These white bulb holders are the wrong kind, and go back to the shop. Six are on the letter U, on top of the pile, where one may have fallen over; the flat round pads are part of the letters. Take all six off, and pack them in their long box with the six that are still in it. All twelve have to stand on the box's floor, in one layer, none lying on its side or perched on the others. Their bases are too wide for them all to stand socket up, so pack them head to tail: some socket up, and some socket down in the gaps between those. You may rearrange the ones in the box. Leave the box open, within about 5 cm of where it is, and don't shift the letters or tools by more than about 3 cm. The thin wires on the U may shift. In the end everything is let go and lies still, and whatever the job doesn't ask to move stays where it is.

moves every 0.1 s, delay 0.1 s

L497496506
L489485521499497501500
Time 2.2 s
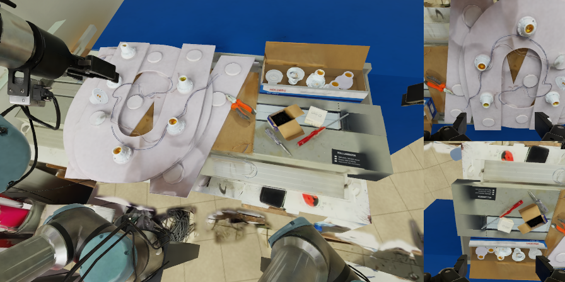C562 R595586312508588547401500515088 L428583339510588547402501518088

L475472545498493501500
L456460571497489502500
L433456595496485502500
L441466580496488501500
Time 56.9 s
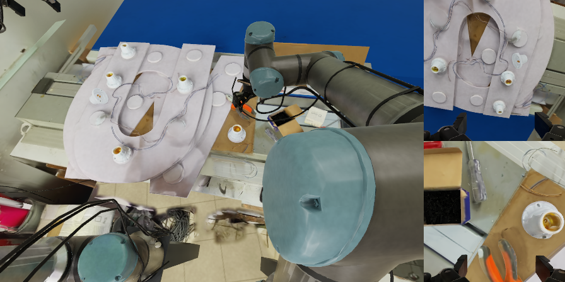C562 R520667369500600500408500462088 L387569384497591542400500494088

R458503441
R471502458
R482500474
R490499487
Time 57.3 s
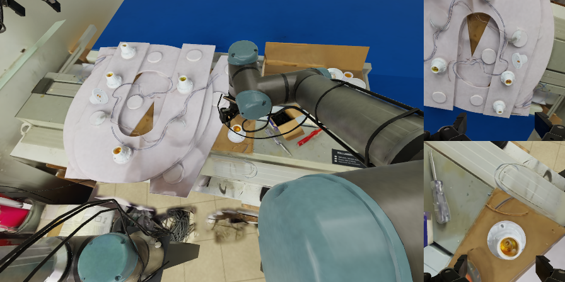C562 R511668356500600499407500463088 L387569384497591542400500494088

R495498494
R498498497
R499497499
R499497500
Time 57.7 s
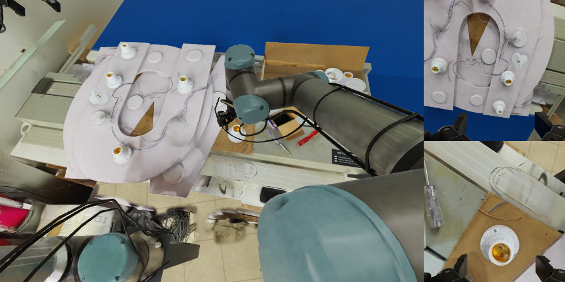C562 R510668354500600499407500463088 L387569384497591542400500494088

R500498500
hold
hold
hold
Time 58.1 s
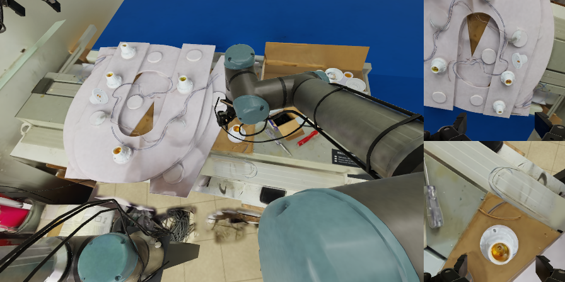C562 R510668354500600500407500463088 L387569384497591542400500494088

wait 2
R500504500
R500507500
R500512500500500500494
R500517500500500500494
R500520500500500500490
R500521500500500500490
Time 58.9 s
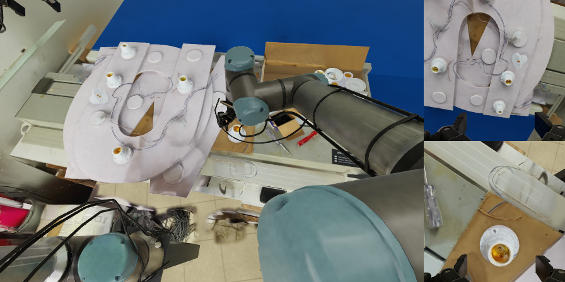C562 R510670354500600500407500463086 L387569384497591542400500494088

R500522500500500500489
R500522500500500500493
R500520500500500500492
R500518500500500500494
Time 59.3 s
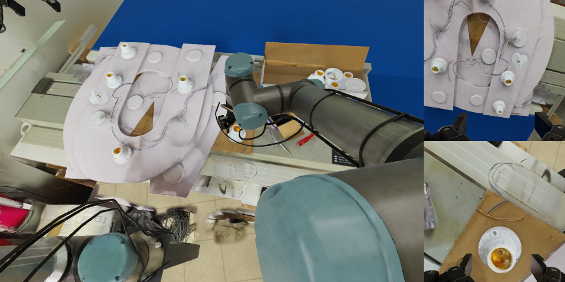C562 R510675355500600500407500463077 L387569384497591542400500494088

R500515500500500500494
R500512500
R500508500500500500460
R500505500500500500460
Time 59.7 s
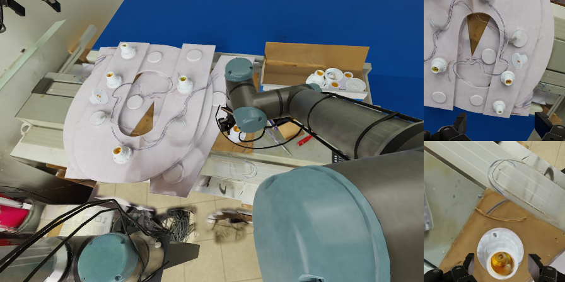C562 R510678355500600500407500463071 L387569384497591542400500494088

R500503500500500500460
R500502500499500500460
R500501500499500500460
R500501500499500500460
